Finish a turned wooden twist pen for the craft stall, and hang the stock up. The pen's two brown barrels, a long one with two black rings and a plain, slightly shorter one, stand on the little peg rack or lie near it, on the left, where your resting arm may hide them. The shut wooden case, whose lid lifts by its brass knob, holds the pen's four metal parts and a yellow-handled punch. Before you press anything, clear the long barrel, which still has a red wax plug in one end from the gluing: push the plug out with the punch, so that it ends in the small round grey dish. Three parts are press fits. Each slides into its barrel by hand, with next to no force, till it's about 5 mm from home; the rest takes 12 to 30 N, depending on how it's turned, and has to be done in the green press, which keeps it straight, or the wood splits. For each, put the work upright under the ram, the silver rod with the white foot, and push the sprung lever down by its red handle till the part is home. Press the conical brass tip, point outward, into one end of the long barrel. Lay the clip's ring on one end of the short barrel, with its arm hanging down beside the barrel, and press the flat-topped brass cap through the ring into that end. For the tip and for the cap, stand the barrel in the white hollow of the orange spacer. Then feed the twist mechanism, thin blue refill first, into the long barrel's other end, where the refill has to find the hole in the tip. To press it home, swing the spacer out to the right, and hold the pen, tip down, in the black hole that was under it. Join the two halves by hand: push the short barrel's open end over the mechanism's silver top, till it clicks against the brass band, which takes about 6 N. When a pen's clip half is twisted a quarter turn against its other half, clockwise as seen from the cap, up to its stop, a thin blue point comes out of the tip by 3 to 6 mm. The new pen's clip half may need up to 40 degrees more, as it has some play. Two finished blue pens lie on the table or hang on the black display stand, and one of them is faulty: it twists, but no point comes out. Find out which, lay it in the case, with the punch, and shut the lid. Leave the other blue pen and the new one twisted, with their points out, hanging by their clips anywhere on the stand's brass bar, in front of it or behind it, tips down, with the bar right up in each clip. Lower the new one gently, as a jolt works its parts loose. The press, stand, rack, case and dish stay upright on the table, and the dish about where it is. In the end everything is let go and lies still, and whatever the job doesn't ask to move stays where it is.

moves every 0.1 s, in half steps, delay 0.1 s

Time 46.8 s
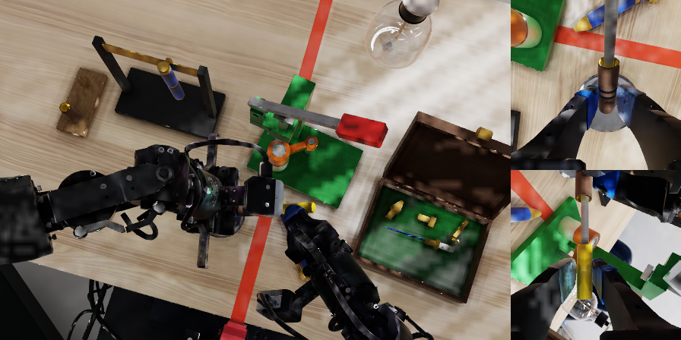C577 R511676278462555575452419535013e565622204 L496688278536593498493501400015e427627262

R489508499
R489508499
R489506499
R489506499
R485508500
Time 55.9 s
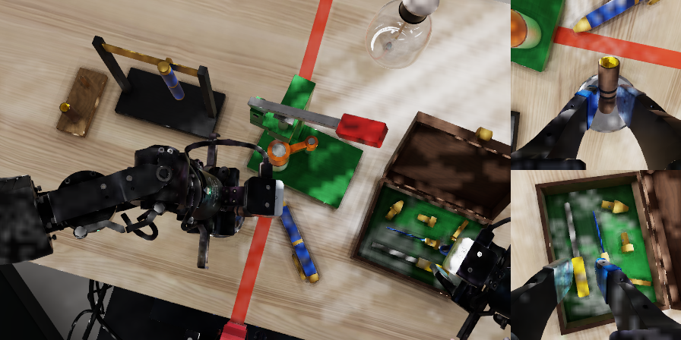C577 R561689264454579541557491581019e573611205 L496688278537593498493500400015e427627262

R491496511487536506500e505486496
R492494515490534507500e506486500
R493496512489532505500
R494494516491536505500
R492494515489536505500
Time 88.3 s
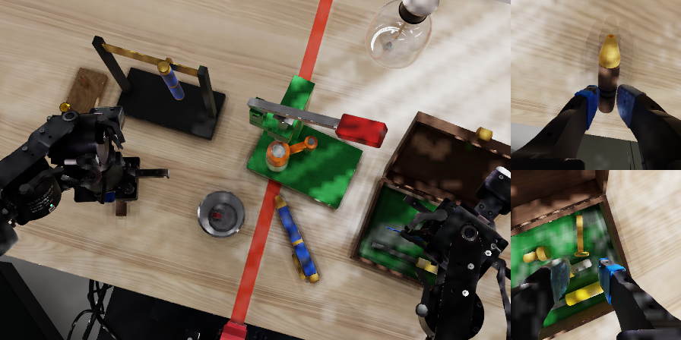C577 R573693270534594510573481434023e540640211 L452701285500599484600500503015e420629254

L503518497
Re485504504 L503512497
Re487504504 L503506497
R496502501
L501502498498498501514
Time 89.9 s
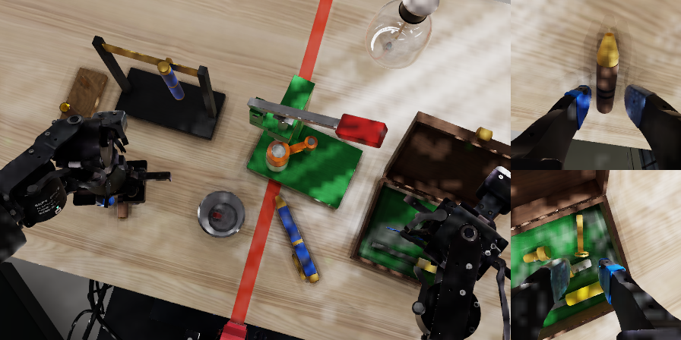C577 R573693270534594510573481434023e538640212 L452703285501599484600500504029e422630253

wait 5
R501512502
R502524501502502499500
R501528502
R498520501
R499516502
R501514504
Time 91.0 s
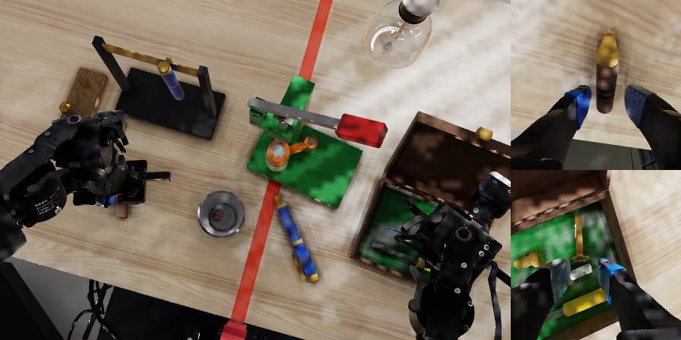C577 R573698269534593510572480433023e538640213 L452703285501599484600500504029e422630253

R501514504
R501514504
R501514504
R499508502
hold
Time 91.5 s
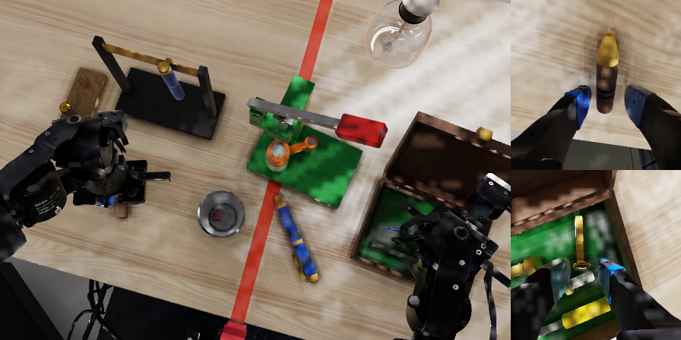C577 R574701269534593510572480433023e537640214 L452703285501599484600500504029e422630253

R499498504500500500477
R499498504500500500477
R499498504502500499486
R501500502502500499486
R500500500500500500487
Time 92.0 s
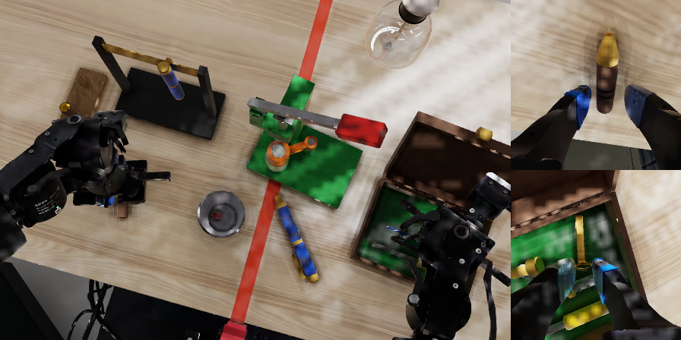C577 R574701270535593510572481433014e537640214 L452703285501599484600500504029e422630253

hold
hold
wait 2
R501484498 L500472500
R501468498 L500444500
R500458500 L497430505506504500500
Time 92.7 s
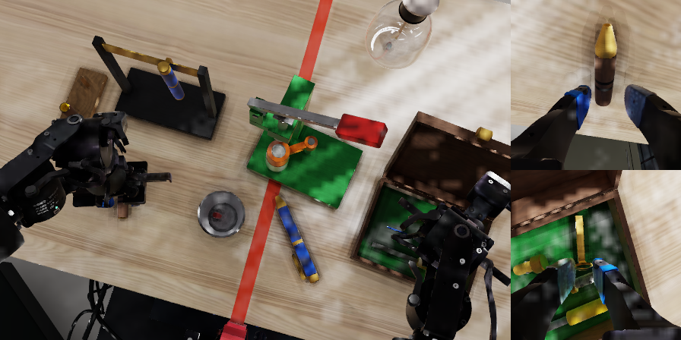C577 R573699270533594510572482433014e537640213 L453699283501598482600500504029e420628253

R501456498500498500490 L496430507508506500500
R470464498501496512490 L501454502516512500500
R446470499504496522490 L502474501526518497500
R448480498504496522490 L502490491518518497500
R443484497505496524490 L500496485516518500500
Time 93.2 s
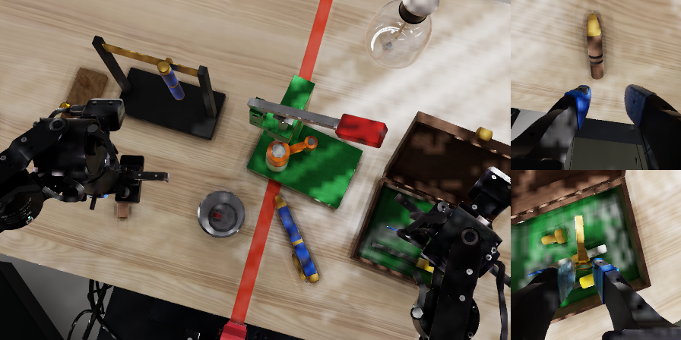C577 R566691270524596512575489434014e538641211 L454689285502600495600498495029e414624252

R435484497506496528490 L502494491524520497500
R446488499505496524490 L503496487518516497500
R446486499505496524490 L500498485516518500500e486502466
R435482497506496528490 L503496489522522498500e487504460
R444486499504496522490e504498486 L506498484515516496500
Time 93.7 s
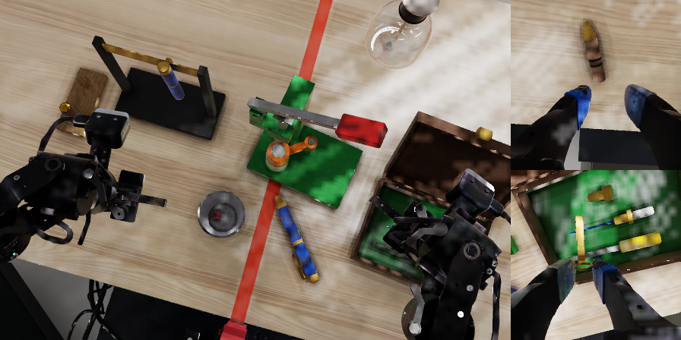C577 R550687269499599516577511437014e535641208 L455687285504598517597500477029e410623245

R446486499504496522490e510498485 L506500478513516496500
R441484496505496526490 L505496488522520498500
R449486496504496522490 L503496487516518500500
R445488495502496522490 L501498483516518498500e492498463
R435484497503496526490e509498487 L504496486522522498500e490498457
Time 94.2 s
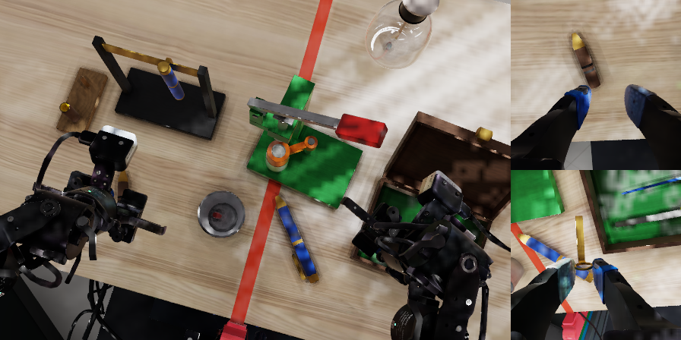C577 R537684269480596519575528440014e534641206 L457685283510595530594502465029e407621240

R447486496503496520490 L507502479513516496500
R449486496504496522490 L508502477512516497500
R437484497504496528490 L508496485522520496500
R444486499505498524490e507498490 L504498484516518498500
R443486497504496522490e511496489 L502502479514518498500e494490471
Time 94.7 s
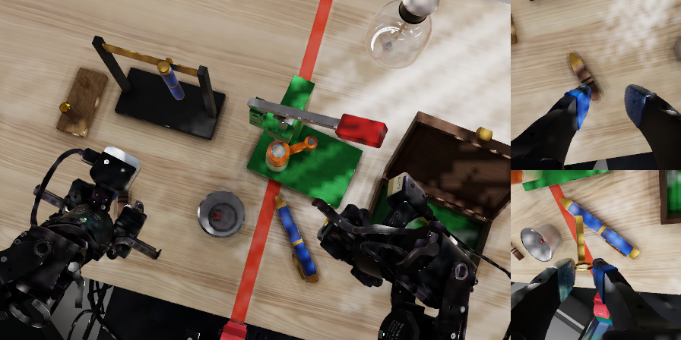C577 R520680269456587523567549444014e533641204 L459684281519587546587507451029e404619232

R440486492503494524490 L506498484520522498500e493490467
R448488494502496520490 L505500482514516498500
R443486497505496524490 L507500479514516498496
R431482499506496529490e498500492 L509496487522520496500
R441486498503496524490e510498493 L506500484516518498500
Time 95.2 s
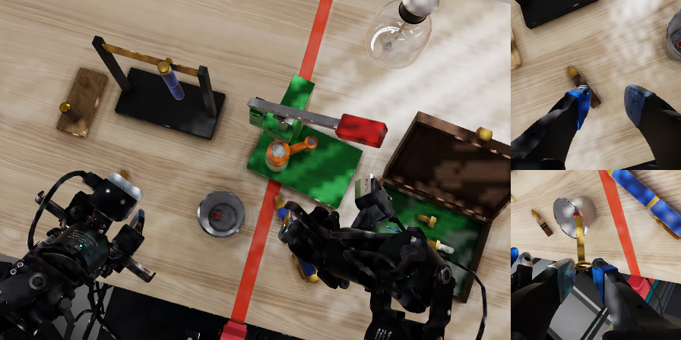C577 R507676269440576524559562448014e532641202 L461682281528576558579515441027e403617228

R448492492500494521490 L501504481515518500500
R440490494503496524490 L506500484520522498500
R445488497502496522490 L501504483514516498500e499494482
R440488494503496524490e499500496 L501504483514516498500e499496482
R432484496504496528490e499500498 L504498486520518497500
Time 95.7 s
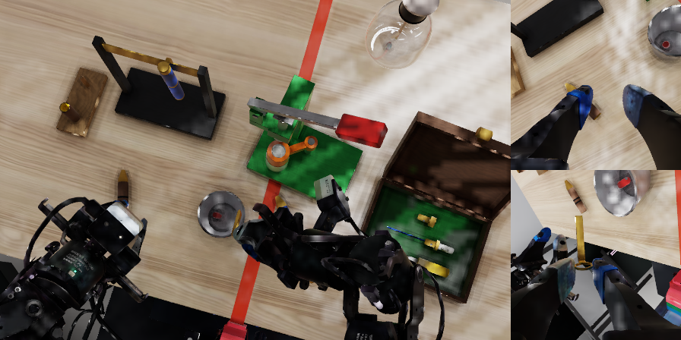C577 R491671269423559524543576452014e530642201 L463680278541564566569526432026e402615226

R445492490502494520490 L504500486516516498500
R476500494500498508490 L506500486518518499500
R491500498 L510498485524524497500
L509500481526526497500
L507498481526526497500
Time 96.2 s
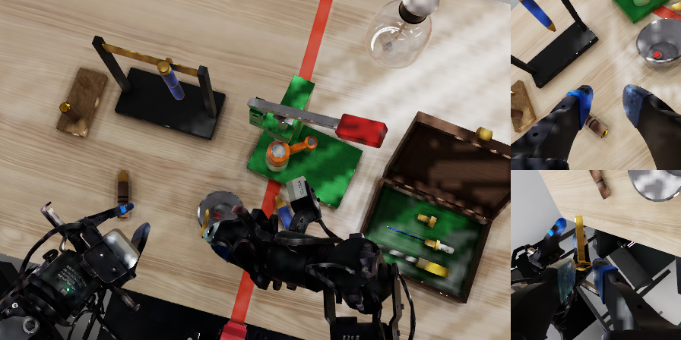C577 R485671268418552523538580454014e529642201 L465678277554549569557538428026e402615224

Re511498501 L508498483528526496500
Re511498501 L509496487530526496500e511514487
R501504498 L509496489530524496500e513518486
L506496492528522496500
L507496490528524496500
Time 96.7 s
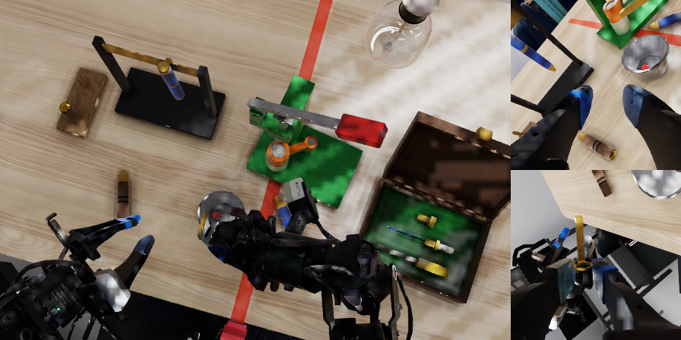C577 R484671268417551523537581454014e530642201 L468677272571529564542556428026e404617222

L509492493532524495500
L510494491532526495500
L512494490530526496500
L512492492530524496500e520526498
L512492492532524495500e524528495
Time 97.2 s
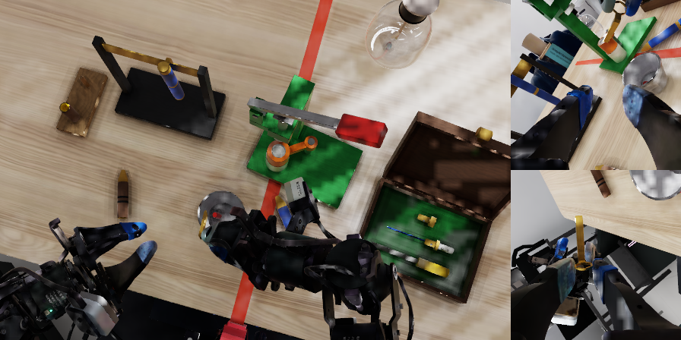C577 R484671268417552523538580454014e530642201 L471674268587509548527574439026e407623224

L510492497531522493500
L510492497529524494500
L516494504520516497500
L519496509510506499500
L521496507506504498500e518516489
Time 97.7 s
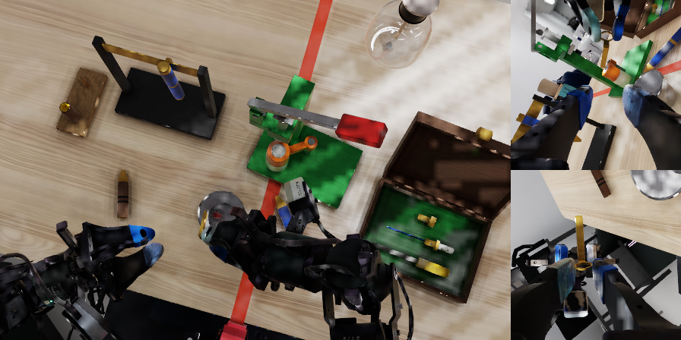C577 R484671268417552523538580454014e530642201 L473673268594498535521584450026e411627225

L519498503504504499500e519516486
L515496508503498497500
L515498502501502498500
L516498504504502499500
L511498503
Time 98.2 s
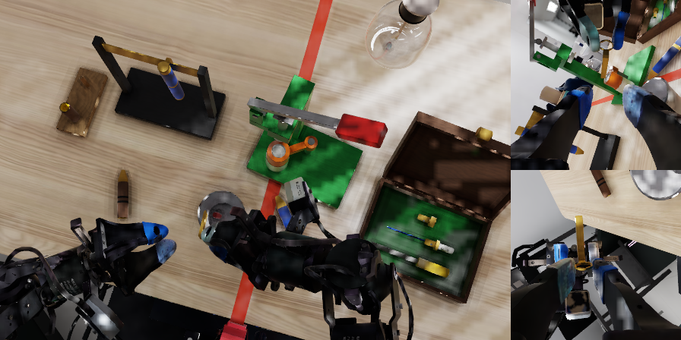C577 R484671268417552523538580454014e530642201 L477672268594496533520586453026e414630224

L504498501
hold
hold
L513500503502504499500
L522500506506506498500
L521498509506504498500
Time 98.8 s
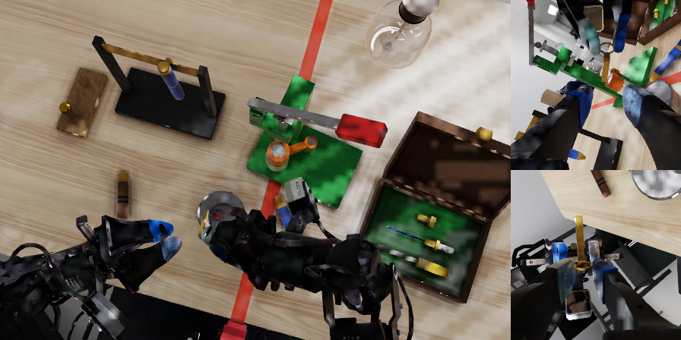C577 R484671268417552523538580454014e530642201 L480672269595495531519587455026e415631224

L519498509
L516500506e517512493
L518498505502502499500e519512493
L510496507
L511498503
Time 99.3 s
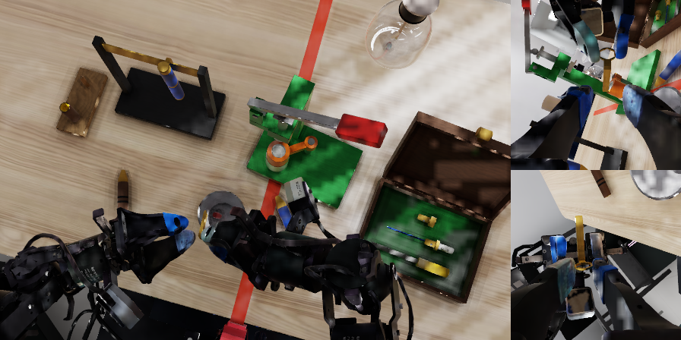C577 R484671268417552523538580454014e530642201 L483672271595494529519588457026e418633225

L512498505
L514496504
L509496502
L504498501
L502500499499500498474e507504496
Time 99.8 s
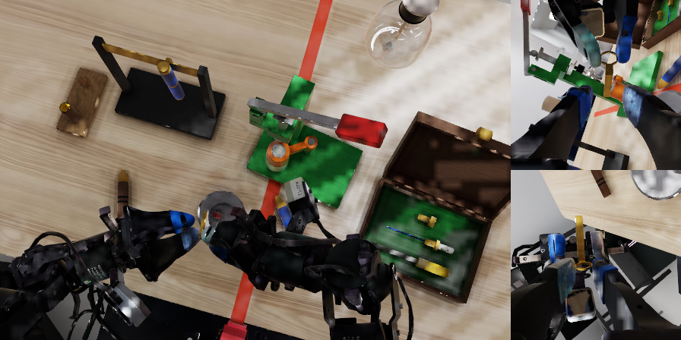C577 R484671268417552523538580454014e530642201 L485672272595494530519588457026e419634225

L502500499499500498474
L500500500499500498487
L500500500500500500495
L500500500500500500495
L500500500500500500495
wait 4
R500500500500500500514
R500500500500500500512
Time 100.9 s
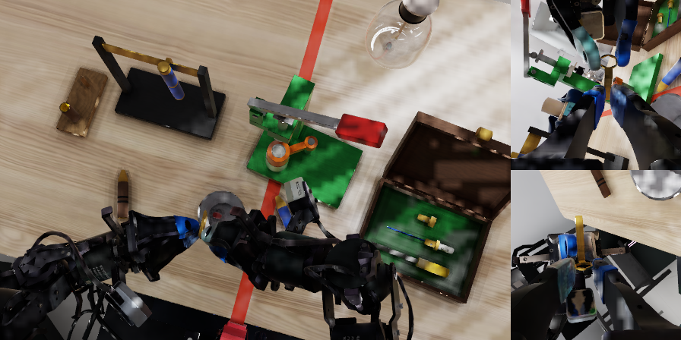C577 R484671268417552523538580454015e530641201 L485672271595493529519588457005e420634224

R499500498500500500509
hold
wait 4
R515490496
R529482492
R541480491502500499500 L483504513490488494495
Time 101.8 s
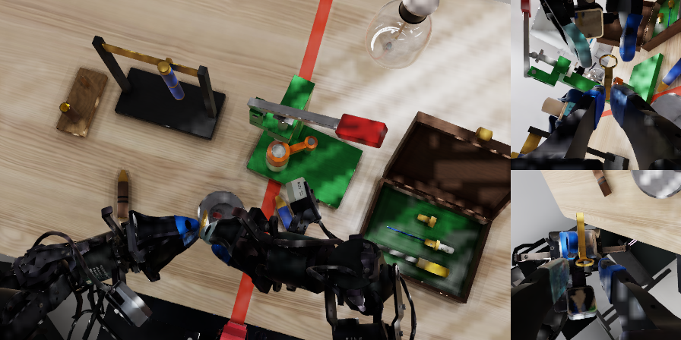C577 R486669267417551522538581454025e531641201 L486672271595493529519588457005e420634224

R543482490 L466508526480478489495
R557500495504490493500 L460514528478476489495
R568514500506480486500 L465514522481478491495
R571520507508482483500 L472510518483482490495
R571520509509480481496 L472510518483482490495
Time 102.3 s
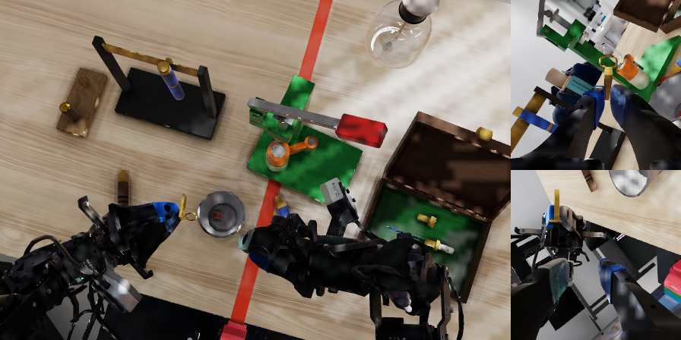C577 R500669265419556515547579461025e540639202 L478673278587490547536578449005e421635223

R572524507509478481500 L469510521481480491495
R565520509508482483500 L472510518483482492495
R560520508507478481500 L466512520481480491495
R562522507508470477500e548474538 L460514528476476488495
R563520511509468474500e551470542 L455514531475472486495
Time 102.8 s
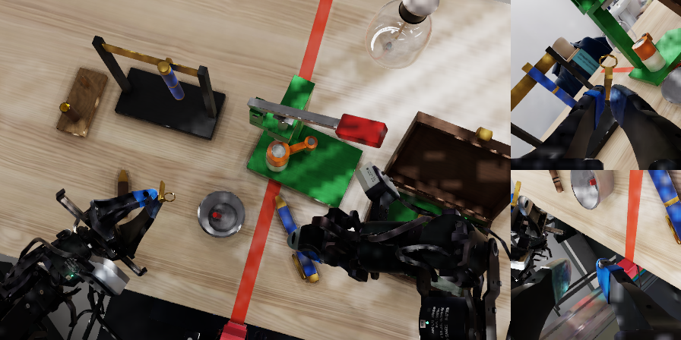C577 R513674266425566505563574476021e548636208 L471675284578491562550567446005e422635221

R561518512511468474500 L456514529475472486495
R553516512511468474500 L456514529475472486495
R549516511509468474500 L456514529475472486495
R545512512510468476500 L458512528475474486495
R545512512510468476500 L459512530475474486495
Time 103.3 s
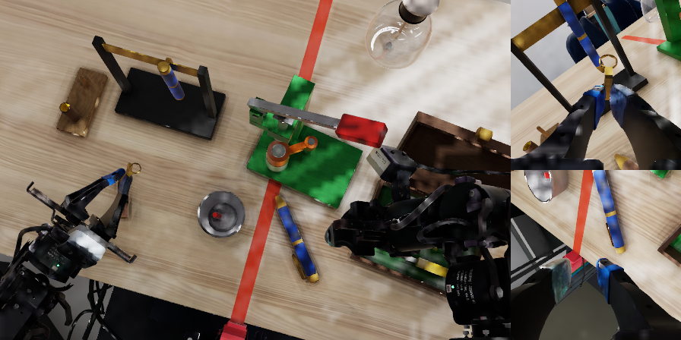C577 R527679268443582492581558506021e557630217 L458679293558500582573546449005e423635219

R543512513510468476500 L459510530475474486495
R541512511509466474500e523470529 L458510528477472486495
R541510511510466476500e524470526 L458510528477472486495
R543508513511466474500 L458510528477474486495
R541510513511468474500 L459508530477474486495
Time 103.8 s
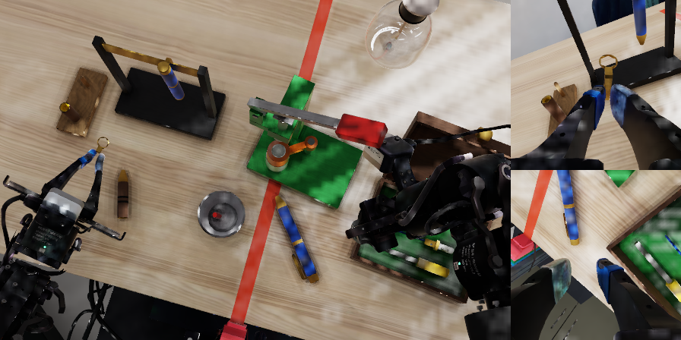C577 R537682271465592486586538535021e561624224 L447682301536513592589525461005e423635217

R537510513510468476500 L459508530477474486495
R534510511511468478500e515474517 L461508530477474486495
R534510511511468478500e517470518 L459508530477474486495
R542508509509466474500 L460508534477474486495
R541508511509466474500 L460508536480472487495e516512512
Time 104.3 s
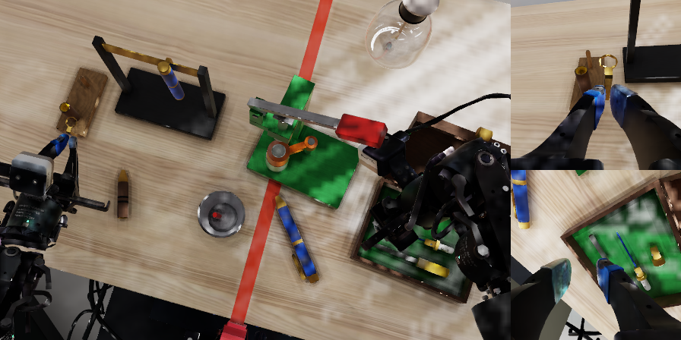C577 R547685273488599488578517561021e564620227 L435686308516532594598507481005e425636218

R533508514511466478500 L480520539489482491495e523518529
R532510512511466478500e511480509 L496536537496492493495
R532510510511468478500e512478507 L501530525
R540508510508466475500 L506510513
R538508510508466477500 L505498505
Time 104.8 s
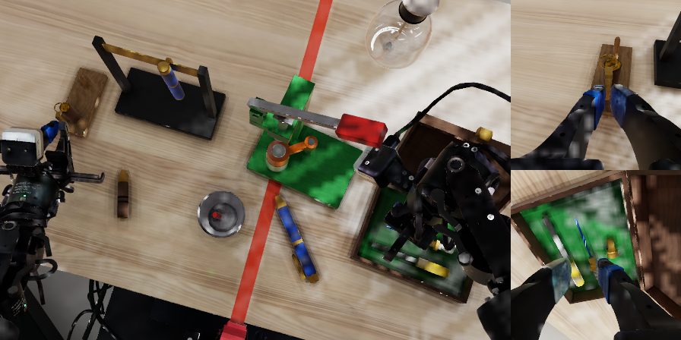C577 R555687276509600496561498579021e565617228 L431691314509537593600502490005e428638223

R532510510509468479500 L506500500
R519508503504480486500 L506500500
R507514496500490494500 L504500501
R501518498
R501520498499496498500
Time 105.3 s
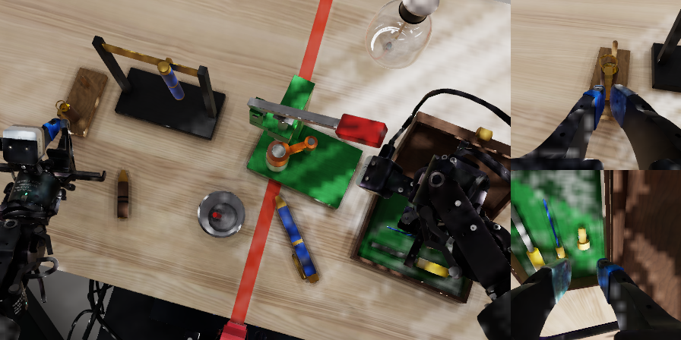C577 R561689279521598505545486588021e566616228 L432691314509536593599501490005e428639224

R501520498
R499520496499496498500
R501520496
R499520496499496498500
R499514498
